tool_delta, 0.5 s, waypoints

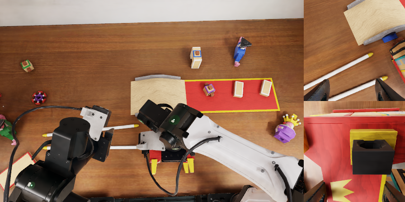R 63 676 108, 3 100 -4, -1 4 100, 56. L -135 597 147, 23 75 62, 94 0 -34, 49. Camera 793, 0 93 36, 100 0 0

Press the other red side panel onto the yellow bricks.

R504499496497502499459 L500500500500500500501
